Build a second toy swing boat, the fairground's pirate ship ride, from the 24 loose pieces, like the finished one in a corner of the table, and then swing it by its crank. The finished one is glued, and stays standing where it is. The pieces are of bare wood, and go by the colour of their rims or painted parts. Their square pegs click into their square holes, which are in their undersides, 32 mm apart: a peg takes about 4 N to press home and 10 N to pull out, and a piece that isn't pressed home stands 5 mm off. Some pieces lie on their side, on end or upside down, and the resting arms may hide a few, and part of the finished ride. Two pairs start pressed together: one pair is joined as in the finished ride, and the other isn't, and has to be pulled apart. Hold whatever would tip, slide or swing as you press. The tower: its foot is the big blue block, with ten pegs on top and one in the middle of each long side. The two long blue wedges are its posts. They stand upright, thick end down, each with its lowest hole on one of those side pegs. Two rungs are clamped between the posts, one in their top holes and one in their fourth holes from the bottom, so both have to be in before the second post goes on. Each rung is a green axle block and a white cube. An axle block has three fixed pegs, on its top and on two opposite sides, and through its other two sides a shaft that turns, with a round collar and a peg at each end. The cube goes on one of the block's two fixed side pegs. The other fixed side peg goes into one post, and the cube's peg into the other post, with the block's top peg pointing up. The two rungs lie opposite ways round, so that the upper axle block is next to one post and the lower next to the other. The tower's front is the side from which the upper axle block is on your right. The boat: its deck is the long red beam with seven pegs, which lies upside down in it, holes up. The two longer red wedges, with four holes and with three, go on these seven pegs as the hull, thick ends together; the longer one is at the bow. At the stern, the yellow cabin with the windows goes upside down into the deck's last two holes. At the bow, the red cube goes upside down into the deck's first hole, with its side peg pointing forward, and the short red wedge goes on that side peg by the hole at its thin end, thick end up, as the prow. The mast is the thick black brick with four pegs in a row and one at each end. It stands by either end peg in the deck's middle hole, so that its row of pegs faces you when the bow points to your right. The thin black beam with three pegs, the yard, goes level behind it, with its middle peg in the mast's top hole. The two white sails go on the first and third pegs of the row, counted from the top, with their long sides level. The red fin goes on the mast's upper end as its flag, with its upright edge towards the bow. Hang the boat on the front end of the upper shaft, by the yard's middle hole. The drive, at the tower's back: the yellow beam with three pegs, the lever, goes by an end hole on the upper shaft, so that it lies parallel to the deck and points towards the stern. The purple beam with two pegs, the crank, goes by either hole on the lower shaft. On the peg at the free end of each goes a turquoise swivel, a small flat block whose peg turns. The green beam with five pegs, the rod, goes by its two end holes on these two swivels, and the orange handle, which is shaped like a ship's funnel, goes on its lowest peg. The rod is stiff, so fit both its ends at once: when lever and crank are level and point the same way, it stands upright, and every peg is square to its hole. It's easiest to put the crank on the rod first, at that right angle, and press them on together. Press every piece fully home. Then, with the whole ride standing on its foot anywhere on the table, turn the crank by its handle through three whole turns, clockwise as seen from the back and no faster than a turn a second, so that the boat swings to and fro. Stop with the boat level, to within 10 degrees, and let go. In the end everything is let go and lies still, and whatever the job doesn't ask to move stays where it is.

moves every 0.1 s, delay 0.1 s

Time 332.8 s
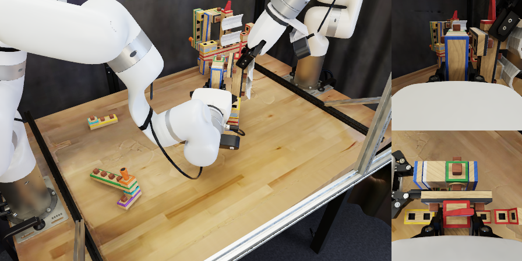C540 R530611463451587508516500599031e613535551 L512623455517500599599500483031e429544388

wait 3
R498500500
R496500499499500501490
R496500500
R497500501
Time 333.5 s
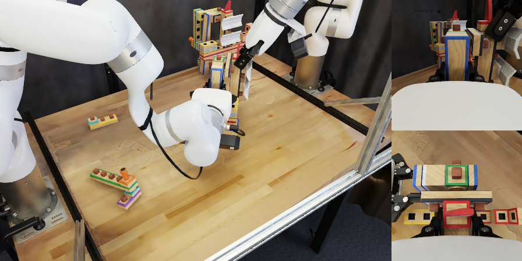C540 R529611464450586508516501599031e613535550 L512623455517500599599500483031e429544388

R496500501
R496500501
R496500501
R496499502500499500490
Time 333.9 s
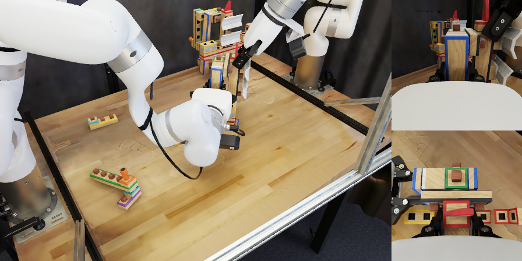C540 R528611464450586507516501599031e613535550 L512623455516500599599500484031e429544388

R496499502
R500500500
R500500500
hold
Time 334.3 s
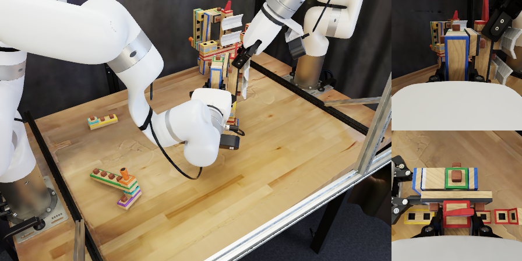C540 R528611464450586507515501599031e613535550 L512623455516500599599500484031e429544388

hold
R500501499
R501501498
R502501498
R502501499
hold
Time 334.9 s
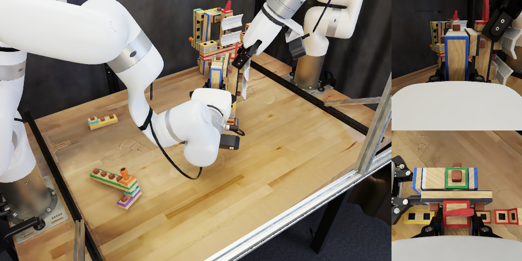C540 R528611464450586507516501599031e613535550 L512623455516500599599500484031e429544388

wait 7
L501499500500500500519
L501499500500500500519
L501500500500500500516
L500501500500500500505
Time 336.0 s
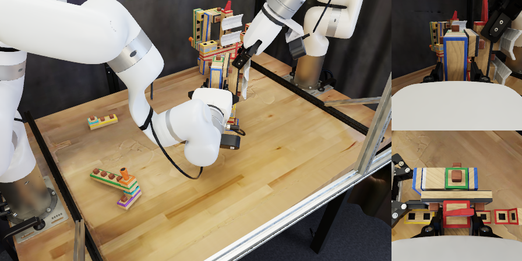C540 R528611464450586507516501599031e613535550 L513623455516500599599500484046e429544388

hold
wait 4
L498500490
L496500480
L485507479496500504508
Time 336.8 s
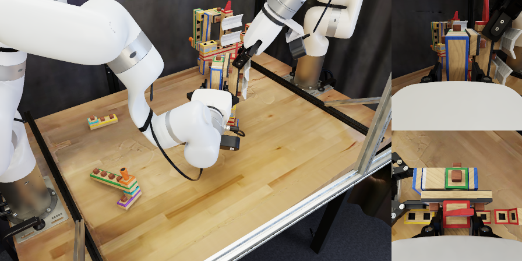C540 R528611464450586507515501599031e613535550 L512623453516500599599500484049e428544388

L472514485492500507508
L454523494485500513506
L441531500478500520500
L435530504473502523500
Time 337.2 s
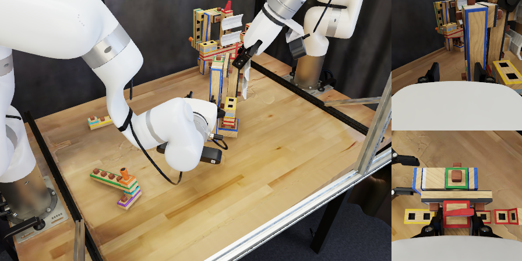C540 R528611464450586507515501599031e613535550 L502630447516516597598510483056e420540386

L434530505469503524500
L434528507468505524500
L439527508469506523500
L460516507481502513500
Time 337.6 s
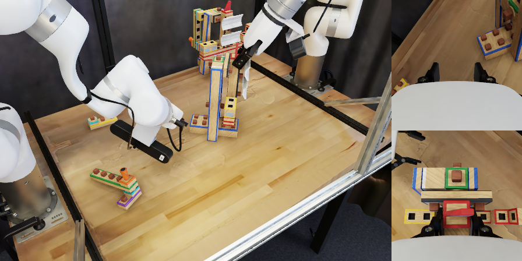C540 R528611464450586507515501599031e613535550 L477644447508562578587535464056e394533383

L467511510482502510500
L474509508483505509500
L468509514481504509500
L472510509482505509500
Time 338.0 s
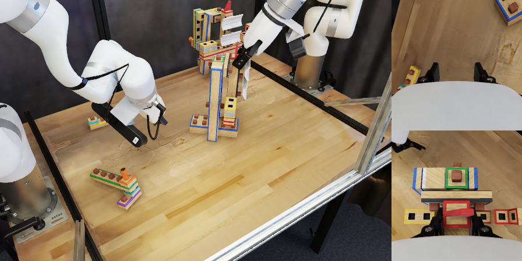C540 R528611464450586507515501599031e613535550 L460650450497584553574538444056e385533382

L470507518481504508500
L474505517482506507500
L469504524480505508500
L474504519483506507500
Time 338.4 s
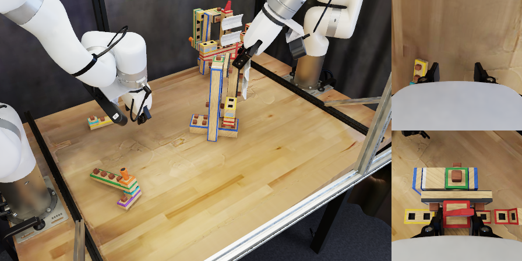C540 R528611464450586507515501599031e613535550 L450653455491594532564530430056e384533385

L469501531482505506500
L477501522486505504500
L469499535484504505500
L464505532481507505500
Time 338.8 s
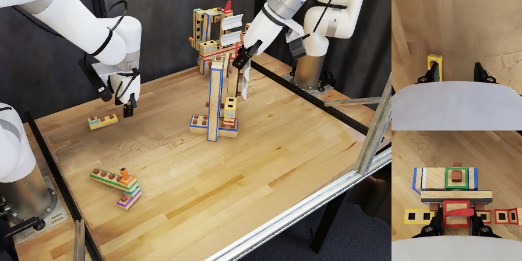C540 R528611464450586507515501599031e613535550 L437655464482598503551512415056e393534391

L462507540487502504500
L477515520494501502500
L488522506
L495515497
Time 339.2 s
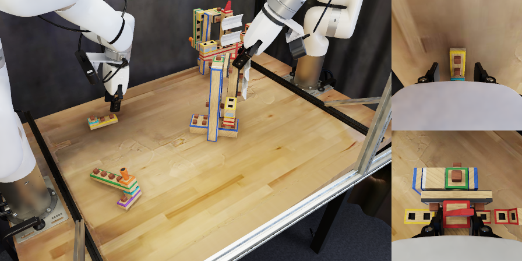C540 R528611464450586507515501599031e613535550 L425660474478597489546500411056e406537399

L497506497
hold
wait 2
L498507500
L496515499
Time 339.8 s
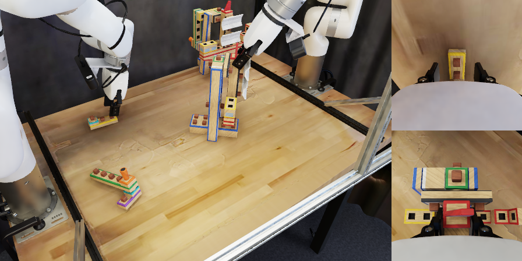C540 R528611464450586507515501599031e613535550 L425663474478597488546500411056e408538400

L494518496
L494517496
L496512497
L497509498
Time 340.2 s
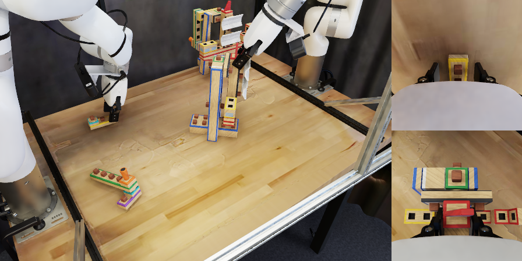C540 R528611464450586507515501599031e613535550 L423669473478597489546500411056e411539402

L499504499500500500460
L499502499500500500460
L500500500500500500460
L500500500500500500469
